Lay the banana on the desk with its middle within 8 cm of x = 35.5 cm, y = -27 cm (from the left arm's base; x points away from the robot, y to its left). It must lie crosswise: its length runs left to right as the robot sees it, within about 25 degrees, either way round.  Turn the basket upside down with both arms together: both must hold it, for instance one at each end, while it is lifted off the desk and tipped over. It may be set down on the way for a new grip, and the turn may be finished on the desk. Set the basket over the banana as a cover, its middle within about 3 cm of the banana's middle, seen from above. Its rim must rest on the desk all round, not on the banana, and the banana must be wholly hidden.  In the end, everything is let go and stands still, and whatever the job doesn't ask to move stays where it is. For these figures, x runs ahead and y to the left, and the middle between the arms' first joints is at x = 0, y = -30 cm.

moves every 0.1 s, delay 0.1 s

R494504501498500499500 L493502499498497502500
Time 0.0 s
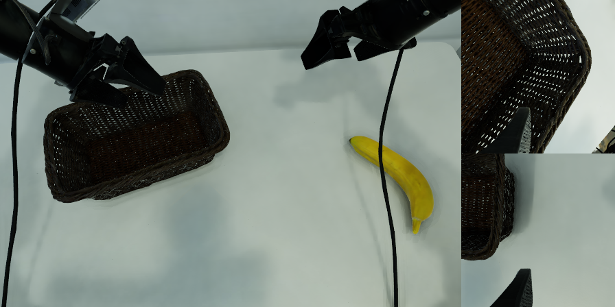C559 R532576332454585527584531544100 L466579320566575505572439468100

R487507501496499499500 L486504499496494504500
R470515503493498497489 L467510497492485509488
R457520505490498495489 L452514495489478513488
R447525506489499494486 L440515493486473516484
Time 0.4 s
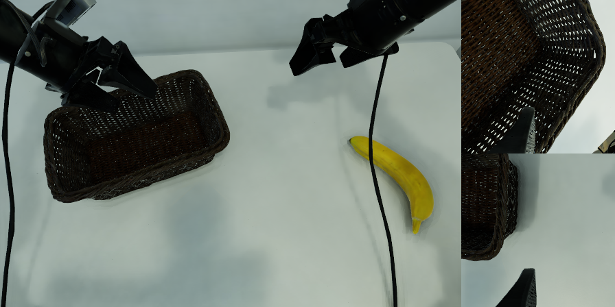C559 R526580332456587521584532544092 L460582320561579505578442478092

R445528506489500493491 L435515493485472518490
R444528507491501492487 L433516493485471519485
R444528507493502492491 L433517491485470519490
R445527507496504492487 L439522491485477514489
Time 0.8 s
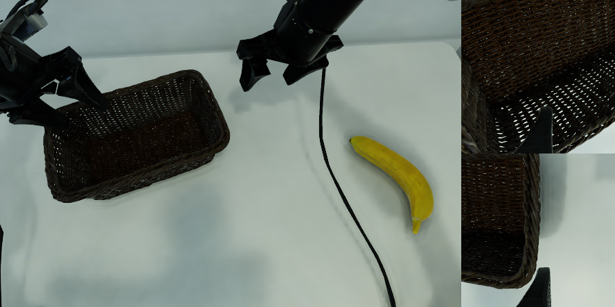C559 R510589334462592510586531541077 L442587319544589507589455508074

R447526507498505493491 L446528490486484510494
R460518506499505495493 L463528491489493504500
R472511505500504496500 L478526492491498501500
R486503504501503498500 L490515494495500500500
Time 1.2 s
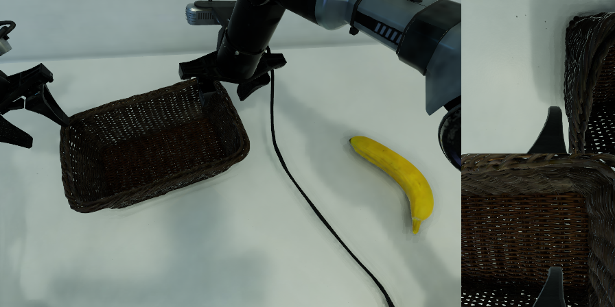C559 R491600335471595506590525536063 L424596317530595501590471534064

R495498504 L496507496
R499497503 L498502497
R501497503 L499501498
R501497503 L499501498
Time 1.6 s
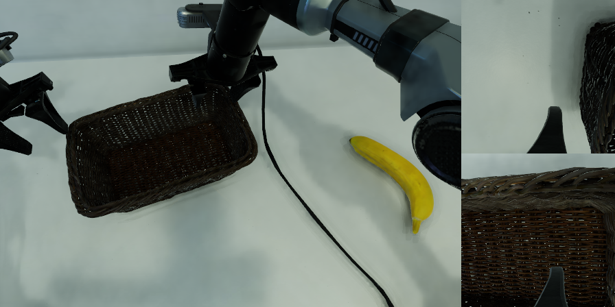C559 R489601336472596507591524534062 L422598316531595499590472534064

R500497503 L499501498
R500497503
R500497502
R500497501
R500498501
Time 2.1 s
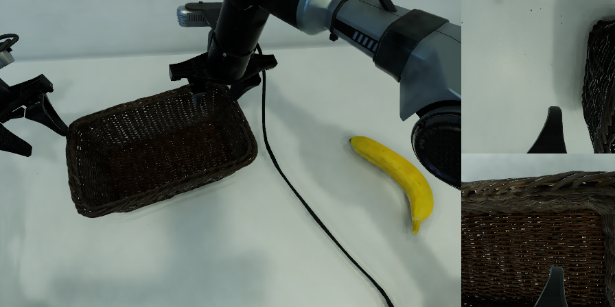C559 R489601336472596508591524534062 L422599315530595498590472534064

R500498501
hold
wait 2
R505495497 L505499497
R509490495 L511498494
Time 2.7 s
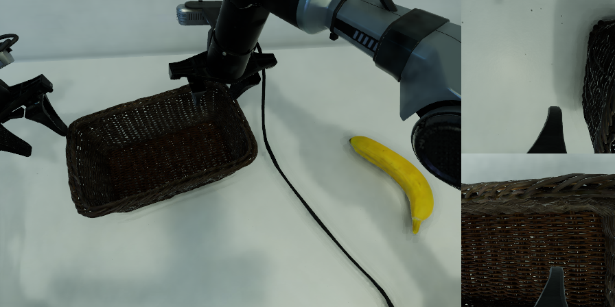C559 R488600336472596508591524534062 L422599315531595498590472534064

R524493487497499498500 L525498487
R537498481493499497500 L538497483501501500500
R532515484493499497500 L533509487502500500495
R520529489495499498500 L523521494502499499495
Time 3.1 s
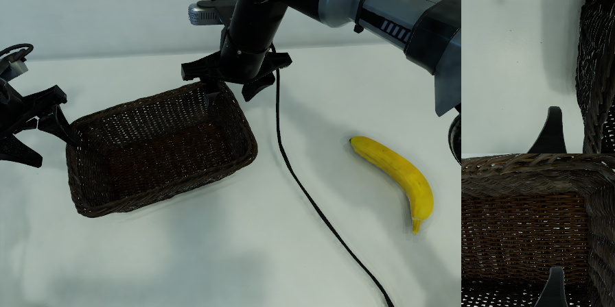C559 R496599333475597505591522534062 L429599309530595495591473533063

R506536493497499500494 L513529501502498499495
R498537496498499501494 L509531504
R495529498499499501495 L507526505
R495524498 L506520504
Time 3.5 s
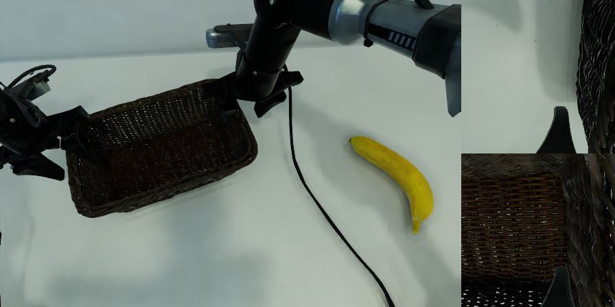C559 R500609331477597502592521533056 L433608308530595496590473534057

R497515498499499501486 L505510504502500499485
R497509497499499501487 L505505503501500499485
R497506496499499501493 L504502503501500499493
R497505496 L504501502
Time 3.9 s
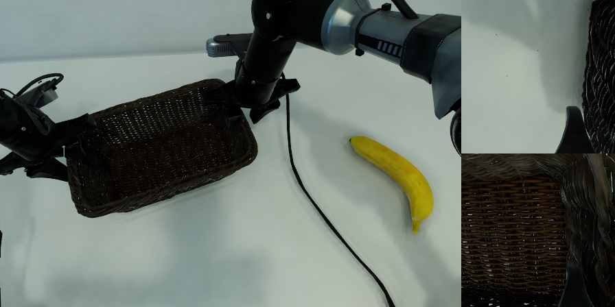C559 R500612332477597502592521534043 L433611308530595497590473533042

R497505496 L504501502
R497505496 L504501502
R498504496499500501460 L504501502500500499460
R498503497499500501460 L502501501500500500460
R500501499500500500472 L501500501500500500473
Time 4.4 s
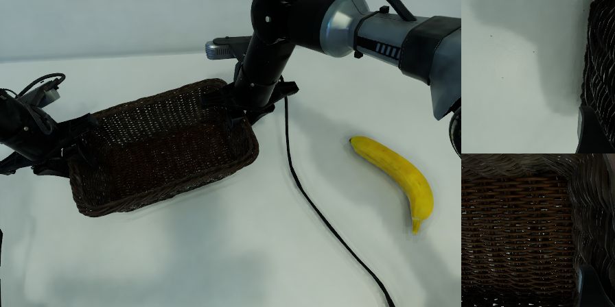C559 R499613331476597501591522534028 L434612308531595497590472533027

R504500501500500500485 L500500501500499500485
R505501501500500499485 L500500501500498500485
R505501501500500499485 L500500501500498500485
R504501500
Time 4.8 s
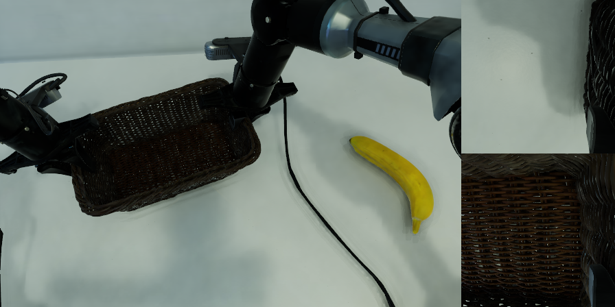C559 R498613331475597501591523534015 L434612308531595497591471531016

R504500500
R504501500
R504501500
R504501500
R503500500
R502500499
hold
R502496500 L500495501
R502491500 L500491502
R508482505506502502490 L504481511505501502490
R513472510511505504490 L508471521511504504490
R517469515517507506490 L511468532517505506490
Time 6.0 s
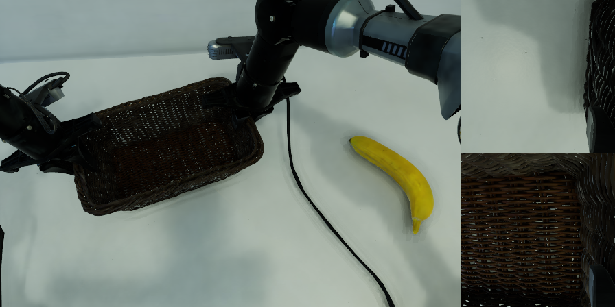C559 R500613331475597501591523533015 L435611309531595497591471531016

R518470522522508507490 L512469538521506507490
R519475525524508507490 L512475541524507507490
R518478526525507507490 L513478542525506507490
R518479528525507506490 L513479543525506506490
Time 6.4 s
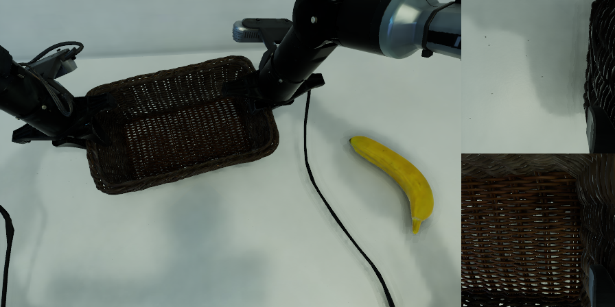C559 R508606335470593523593523529015 L442604319526596514595472516016

R519479530526506506490 L513479543526505506490
R519480531526506506490 L514480544526505505490
R519481532527505506490 L515481544526504505490
R519483533527504505490 L517483543526504505490
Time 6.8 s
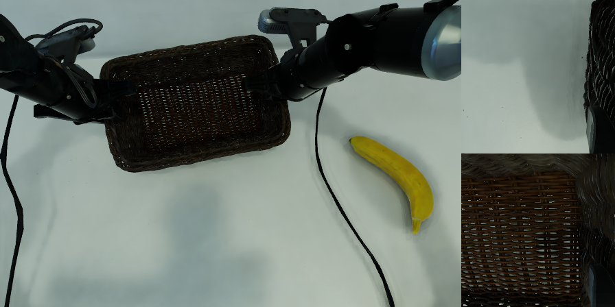C559 R515603342468583546594521528015 L448602331522591535597475503016

R519485534527503504490 L518486543526503504490
R519486535527503504490 L518488543527503503490
R519487535527503504490 L517490543527503503490
R517491534527503504490 L517492543526504503490
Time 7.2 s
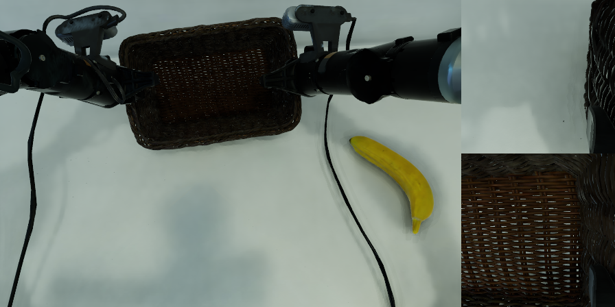C559 R521602350468569565594518528015 L454600341521582554598479493016

R516493532527504504490 L516494544526505503490
R514495529526505503490 L514496542525506502490
R512495526524505502490 L512496538523506502490
R510494522521505502490 L509495532520505501490
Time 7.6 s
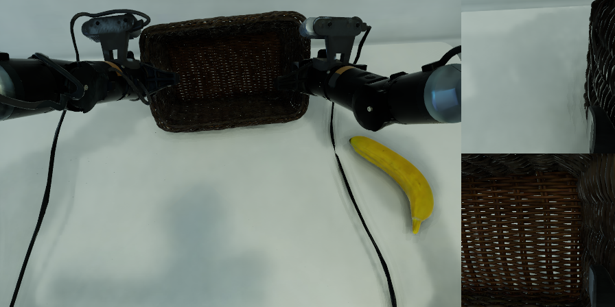C559 R528605359470551581595513528015 L460603353522567571597484484016

R508495518517504502490 L507496526516504501490
R506497515513503502490 L505497520513503501490
R504499512510503501490 L503499516510503502490
R503501509508502502490 L502500513508502502490
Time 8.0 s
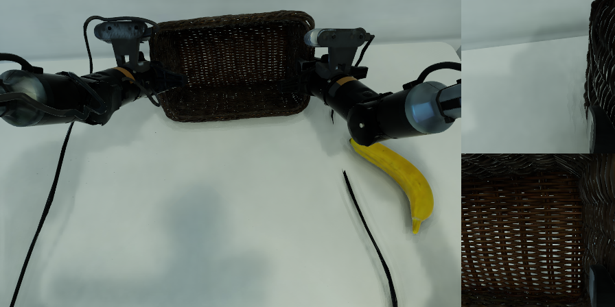C559 R531606363472536589596509526015 L463605360526555579597487478016

R502503508506502502490 L502501511506502502490
R502505507505502501490 L502503510505502502490
R502504506504502501490 L500503507503501501490
R501506505502502501490 L500506506
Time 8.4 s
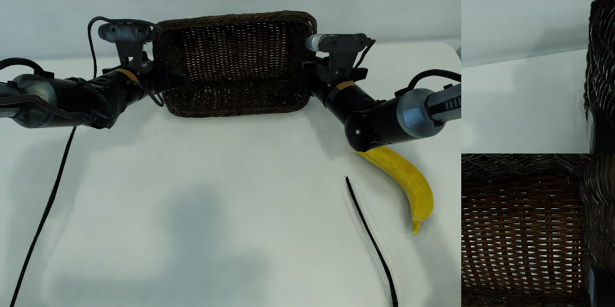C559 R532607365473529592596508526015 L464606364527549583596489475016

R500508504 L499509504
R500508504 L499508503
R499508503 L498508502
R499507503 L498508501
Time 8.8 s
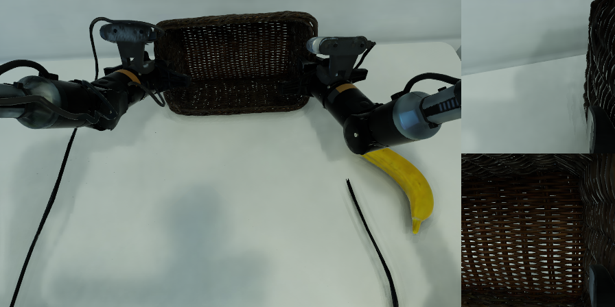C559 R532607366474526593596508525015 L464606365528546584596490474016

R499507502 L498508501
R499507502 L498508501
R499507502 L498508501
R499507502 L498508501
R499506501 L499507500
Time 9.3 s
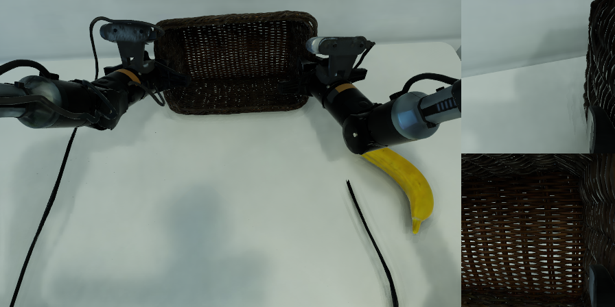C559 R532607366474526593596508525015 L464606365528546584596491474016

R500506500 L499508499
R500506499 L499507498
R500506499 L499507498
R500506499 L499507498
R501503500499500500490 L500503499499500500490
R503500501 L500500500
R503500501500500500508 L500500500500500500508
R503500501
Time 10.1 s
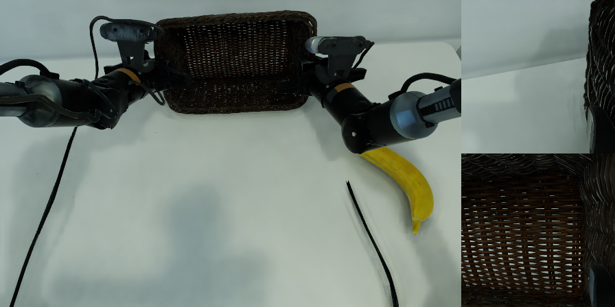C559 R532607367474526593596508525015 L464606366528546585596491474016

hold
hold
hold
R501500500500500500514 L500501499500500501514
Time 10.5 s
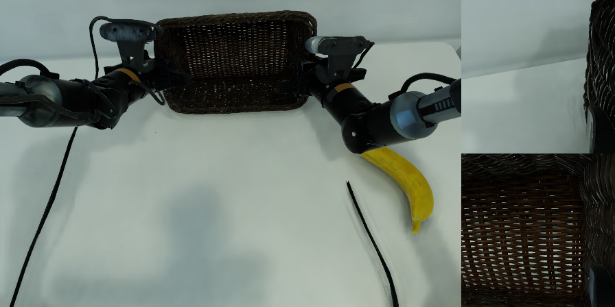C559 R532607367474526593596508525015 L464606366528546585596490474016

L500501499
R501496501501500500496 L500499500501501502496
R501489502503500501490 L502494500502503504489
R500489502503500501494 L502493500502503504494
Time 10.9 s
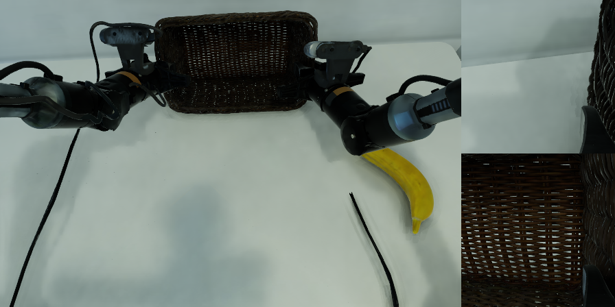C559 R532611366474529592597508525023 L464608366527547584596487477024

R501490502503500501500 L501494500502502503500
R501490502503500501500 L501494500502502502500
R501491502 L501493501
R500494502502500501509 L500494501501501500509
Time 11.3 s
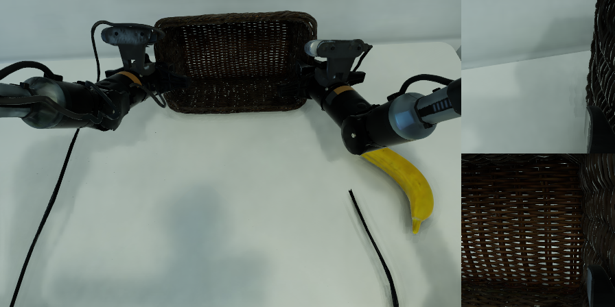C559 R532609366474528592597508525017 L464608365527547584596490475019

R500497501501500500509 L500496501501500500509
R499500500500500500505 L500498501501500500505
R498501499
hold
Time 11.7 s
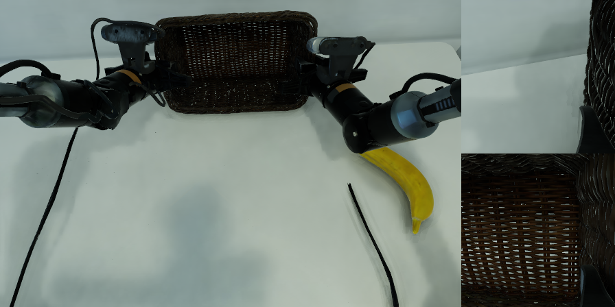C559 R533608367474527593597508524026 L464607365528547584596490474027

hold
R500499495500500500506 L499496495500499499506
R501496490500500500506 L498494490500499499506
R504491477500500500518 L495485479500500501520
R506487466500500500516 L494479471500501502518
R516490459493500493515 L493478478501507514511
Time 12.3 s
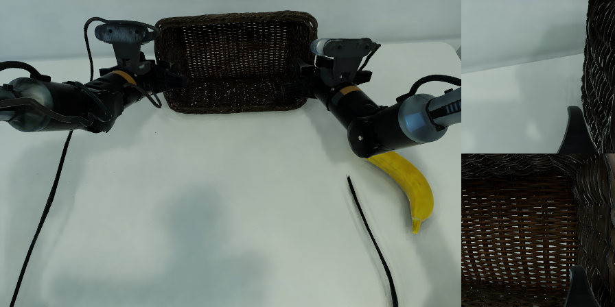C559 R534606363474526593597508525042 L463603362527546584596491474045

R525494456486499485507 L493481488502513525500
R536500456479499479507 L492486498502517534500
R542507455474498476505 L491486503503519537500
R546511454472497477507 L490484506503519538500
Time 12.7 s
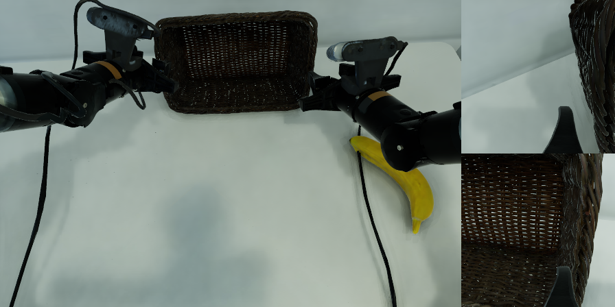C559 R539601350476538589596499527054 L461597358527550583593511464052

R546512452471496478505 L490484507503520539500
R545512450471494481506 L490484507502520539505
R543512449470493484500 L489485506502520538505
R543511449469493489507 L489485506501520538500
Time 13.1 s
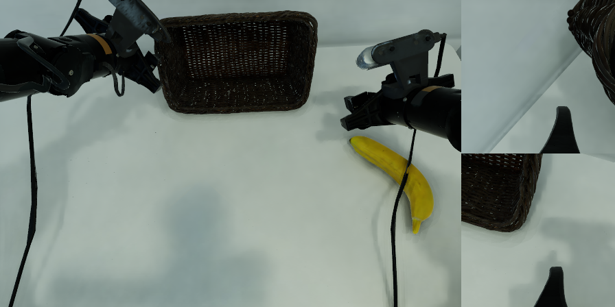C559 R556601335487569571593483534063 L458590361523557579565551444055

R541508450468491491505 L489484506501520538500
R537504454469492497506 L489485506500519537500
R536502455469493500500 L489486506499518536500
R528501464475493502500 L491490504499515529500
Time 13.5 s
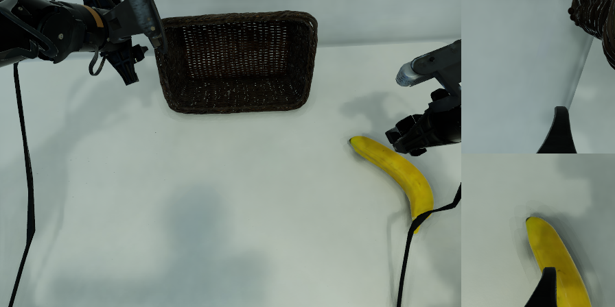C559 R570604319490590543589488545071 L454584363515563576526572435056

R518500473481495504500 L494495503498511521500
R508501485489497504500 L498501501498506512500
R501502492493498503500 L500504500498503506500
R498503496496499502500 L502507499498501502500
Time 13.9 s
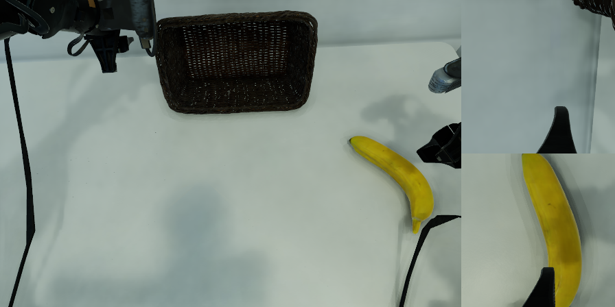C559 R577603311487596526586498550072 L452580364510565575502575434056

R497502498497500502500 L503507499
R497502499498500502500 L503507500
R497502499498500502500 L503507500
R498502499 L502506500
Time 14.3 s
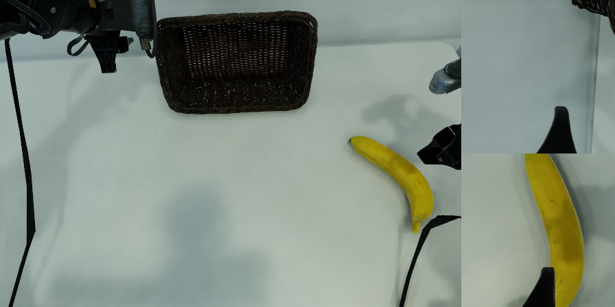C559 R577603311487596525586499551072 L452580364510566575501575434056

L501504500
hold
hold
hold
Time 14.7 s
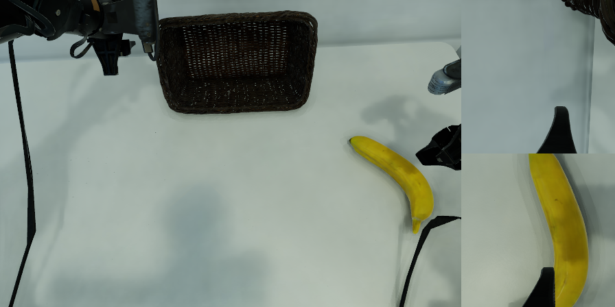C559 R577603311485596524586501551072 L452582364510567574500574433056

hold
R498506501500499500500
R496511501
R493525502500497500500
R490537502500496500500
R491545500500496499500
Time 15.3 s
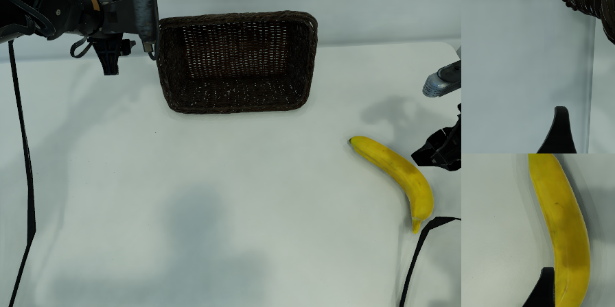C559 R576608312484596523586501552072 L452582364510567574501574433056

R494546499
R497538499
R498530499
R498521498501500500495
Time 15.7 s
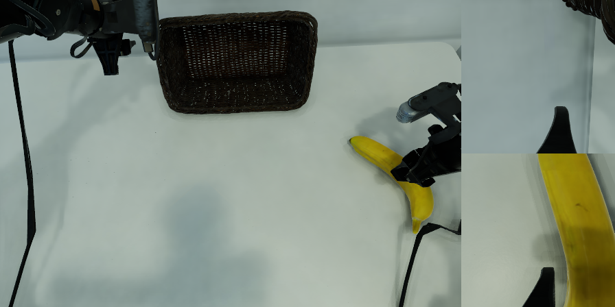C559 R574621312484596523584501554072 L452582364510567574501574433056

R499515498500500500495
R499509497500499500489
R499506496500499499492
R499504496
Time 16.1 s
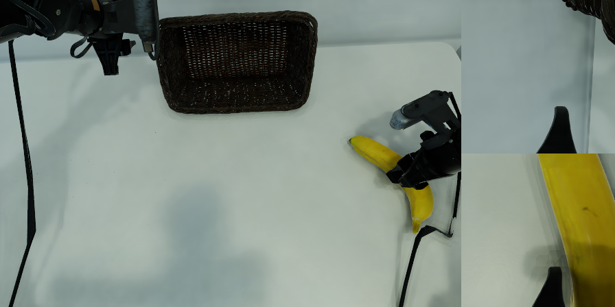C559 R574625313483596524584501554062 L452582364510567574501574433056

R499503495
R499503495
R499503495
R499502496499500500466
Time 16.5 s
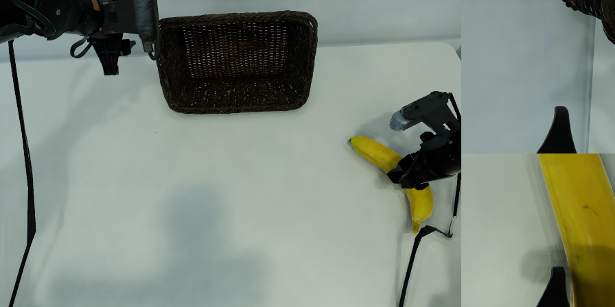C559 R574625312484596524584501554061 L452582364510567574501574433056

R500501498499500500466
R500500499500500500480
R500500499500500500491
R500500500500500500492
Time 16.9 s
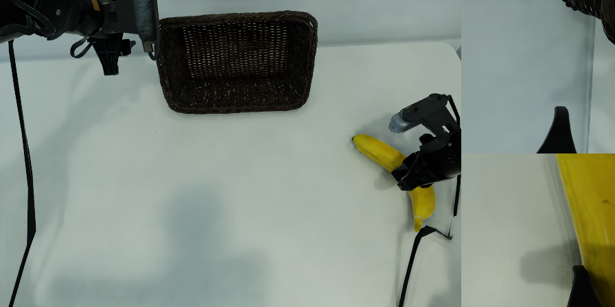C559 R574626312484596523584501554036 L452582364510567574501574433056

R500500500500500500492
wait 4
R500493500500498500490
R500486500500496500490
R488475503500489500490
R476465509500483500490
